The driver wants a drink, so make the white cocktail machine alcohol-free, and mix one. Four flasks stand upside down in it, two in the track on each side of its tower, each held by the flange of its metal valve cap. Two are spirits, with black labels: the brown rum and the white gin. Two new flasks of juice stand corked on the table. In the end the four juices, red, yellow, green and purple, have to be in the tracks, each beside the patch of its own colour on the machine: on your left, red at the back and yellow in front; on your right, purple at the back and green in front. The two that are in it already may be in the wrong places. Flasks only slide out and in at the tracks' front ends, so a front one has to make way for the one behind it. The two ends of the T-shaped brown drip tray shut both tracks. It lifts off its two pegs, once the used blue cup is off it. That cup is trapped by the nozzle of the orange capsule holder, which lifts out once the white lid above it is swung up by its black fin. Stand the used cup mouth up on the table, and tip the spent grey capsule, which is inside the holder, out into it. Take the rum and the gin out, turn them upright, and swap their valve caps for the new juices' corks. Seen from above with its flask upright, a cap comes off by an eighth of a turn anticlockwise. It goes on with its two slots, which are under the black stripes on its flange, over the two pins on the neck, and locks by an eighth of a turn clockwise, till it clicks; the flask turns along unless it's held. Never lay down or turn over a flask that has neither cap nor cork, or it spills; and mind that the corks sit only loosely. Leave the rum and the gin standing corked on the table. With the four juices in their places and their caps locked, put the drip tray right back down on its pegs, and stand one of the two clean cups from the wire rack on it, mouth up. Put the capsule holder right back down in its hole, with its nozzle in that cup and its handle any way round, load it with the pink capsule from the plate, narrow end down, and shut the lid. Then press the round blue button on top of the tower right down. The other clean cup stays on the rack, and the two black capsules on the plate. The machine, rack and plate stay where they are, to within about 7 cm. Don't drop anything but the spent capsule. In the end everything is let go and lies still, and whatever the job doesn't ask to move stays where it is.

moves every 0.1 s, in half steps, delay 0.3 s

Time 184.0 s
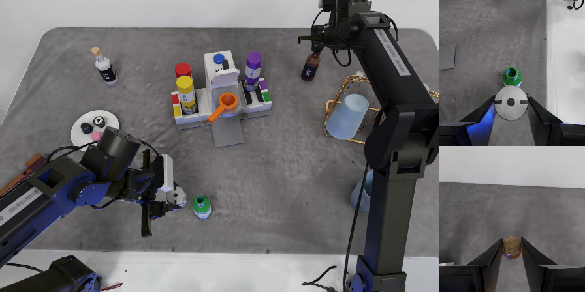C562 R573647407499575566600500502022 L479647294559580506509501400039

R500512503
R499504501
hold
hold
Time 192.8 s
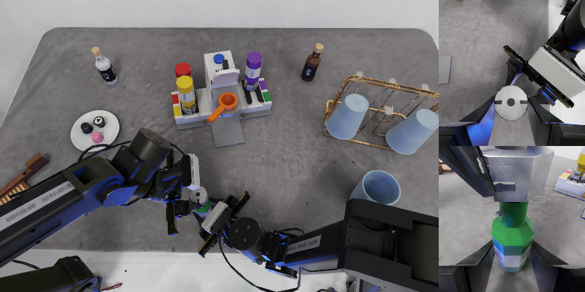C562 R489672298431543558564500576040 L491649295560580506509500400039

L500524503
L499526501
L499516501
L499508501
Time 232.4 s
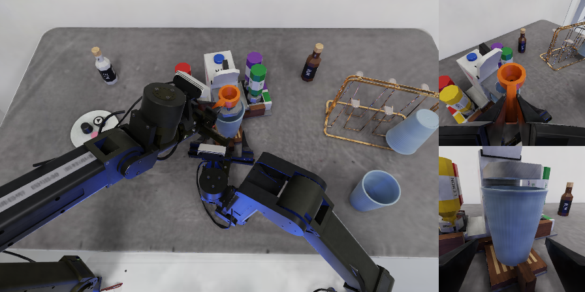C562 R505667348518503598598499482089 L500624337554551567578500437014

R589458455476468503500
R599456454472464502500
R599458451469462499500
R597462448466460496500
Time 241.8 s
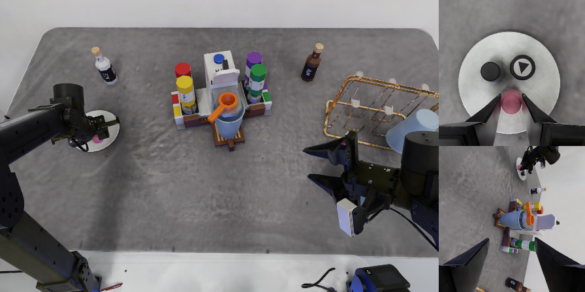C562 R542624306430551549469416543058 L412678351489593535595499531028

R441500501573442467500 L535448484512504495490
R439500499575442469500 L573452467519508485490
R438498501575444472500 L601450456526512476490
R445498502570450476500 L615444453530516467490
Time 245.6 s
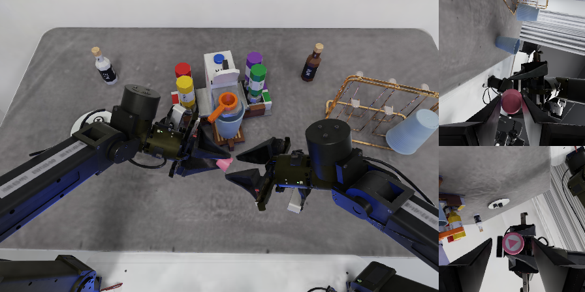C562 R506627305414544525457464417052 L504627307593533484536409521028

R499498501499500501460
R497498500499500501464
R499498501500500500470
R500498503500502500470
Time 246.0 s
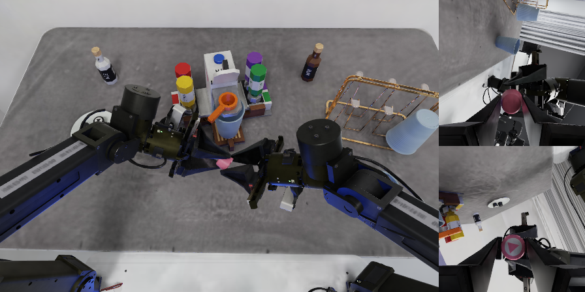C562 R503627306414543526457465417034 L504627307593533484536409521028

R499498501500502500470
hold
hold
hold
hold
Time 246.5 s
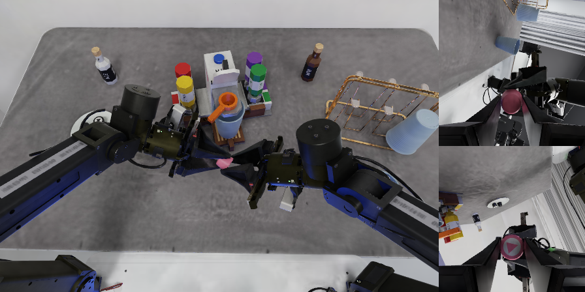C562 R503627306413543526458464417031 L504627307593533484536409521028

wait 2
L500500500500500500516
L500500500500500500516
L500500500500500500513
L498502504
L498502504
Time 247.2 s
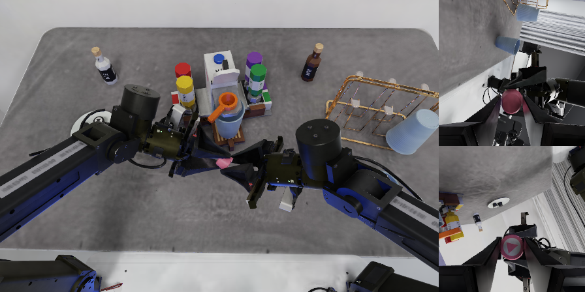C562 R503627306414543526457464417031 L504626307593533483536409521036

hold
hold
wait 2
L479494506
L456486508
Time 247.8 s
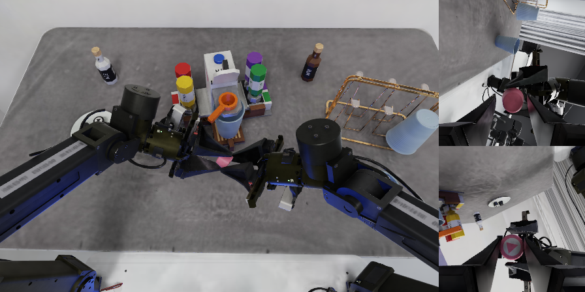C562 R503627306414543527456464417031 L504626307593533483536409521043

R502504511479516503490 L439482505511498500500
R503508524456536505490 L436484499523498501500
R506510541436556510490 L415494500551492508500
R508510547426568514490 L397502500575486513500
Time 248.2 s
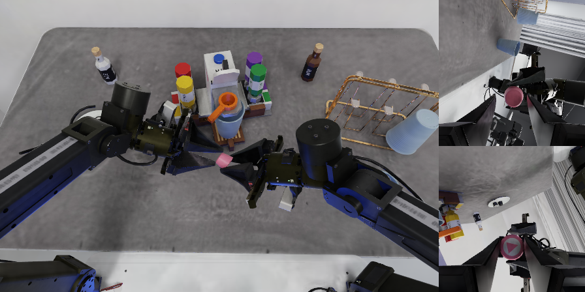C562 R503627306414543527456463418031 L498625309593534486536409520043

R510510548421576518490 L381508504590484526500
R510510548421578521490 L375510507593486536500
R508510550425580526490 L371514505587490550500
R508508547428582528490 L370514504581492558500
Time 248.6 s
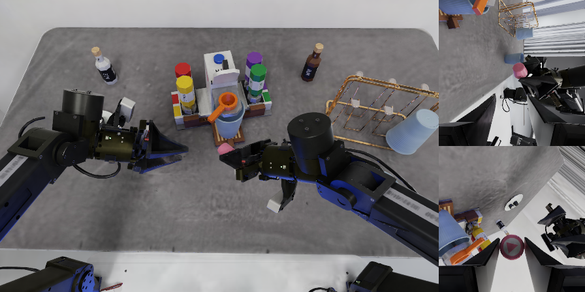C562 R504628313422550537438435456031 L481623310591540508541409491043

R508506547431584531490 L371514502571496565500
R508504547434586534490 L375512501564500569500
R508506547438588536490 L395508499549504564500
R508506547441588539490 L412506497537506558500
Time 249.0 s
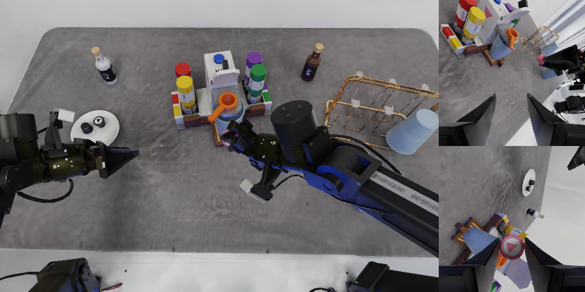C562 R505630322435559548444420521031 L455625312574552543568443453043

R510504546446588542490 L439504496525506542500
R510504546449590545490 L459502497516504529500
R510504546453592546490 L482498498508504514500
R511504544456594546490 L494496497503502506500
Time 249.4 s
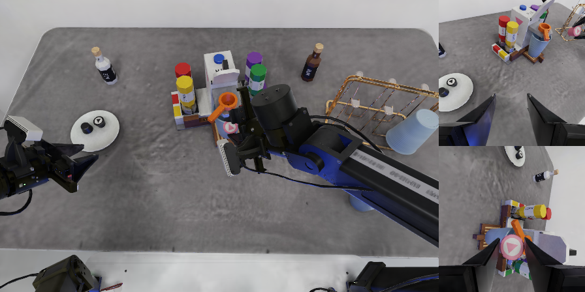C562 R506631331449566555486431571031 L435627313551561561582489444043

R512504546459594547490 L503498497
R512504546463594548490 L503500497
R514506542467590547490 L504498496
R514506539471588546490 L503498497
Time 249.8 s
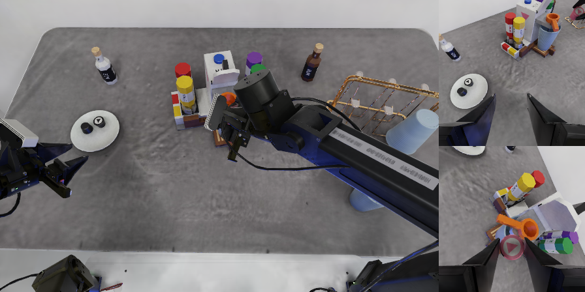C562 R507632339463572559546459579031 L430627313545562564582501442043

R512504530480570535490 L504498499
R509502524486554526490
R507500513494530514490
R505500509498514504490
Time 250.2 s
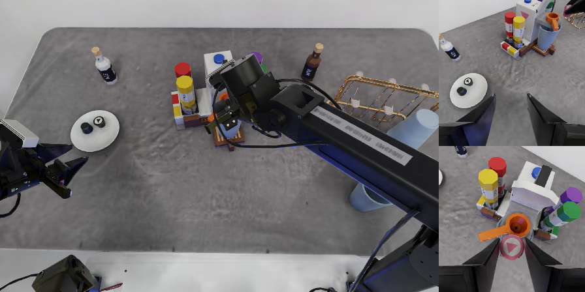C562 R508634346475576560588491547031 L431627313545563564582500442043

R505498506501506499490
R505498506
R505498506
R504498507
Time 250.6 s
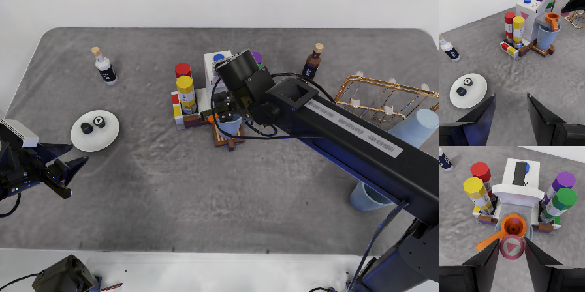C562 R509634347479577560595501532031 L431627313545563564581500442043

R503498506
hold
hold
hold
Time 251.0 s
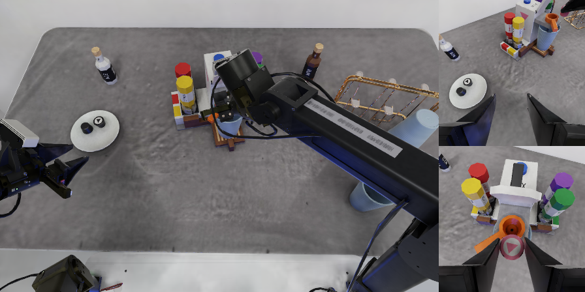C562 R509634348480577561595500531031 L431627313545562564581500442043

hold
R494504520500498500490
R487508536501496499490
R484514539503494497490
R483510532503492497490
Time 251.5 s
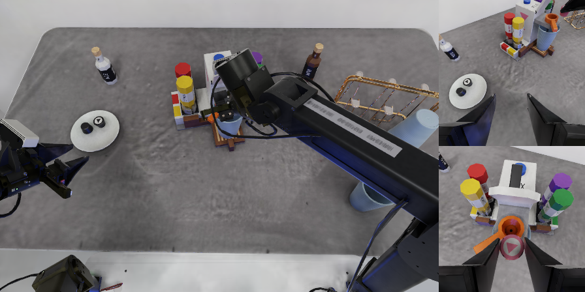C562 R509634349480577561595500530031 L431627313546562564581500442043

R487504518501494499490
R491500505
R494506500
R496516498
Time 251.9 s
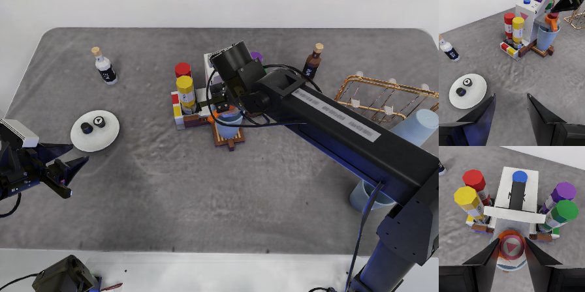C562 R507636355481576562595498531031 L431627313546562564581500442043

R496522498
R497522500
R496514501
R494506500
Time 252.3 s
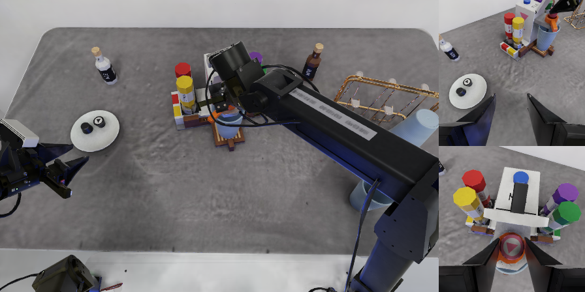C562 R507637356481576562595498532031 L431627313546562564581500442043

R496502498
R496502498
R496502498
R496502498
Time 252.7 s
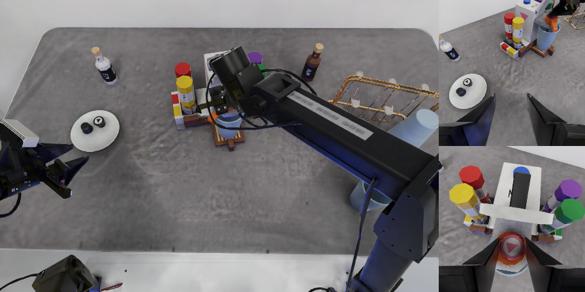C562 R507639356481576562595498532031 L431627313545562564581500442043

R496502498
hold
hold
hold
hold
